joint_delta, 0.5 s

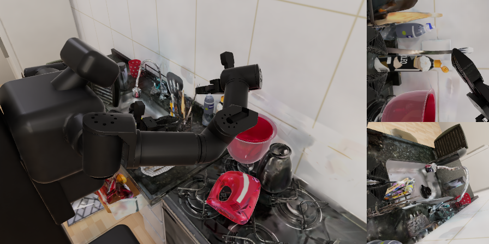R joints -80 -24 62 -70 -52 50 61, 538 56 301, -12 84 -52, 94 -8 -34, 2. L joints 2 40 -46 -135 28 15 50, 429 56 184, 97 -19 -16, -20 -98 0, 28. Camera -117 -669 890, 49 62 -61, 78 -63 -1

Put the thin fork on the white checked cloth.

R529495494517468532500498 L500500500500500500500501
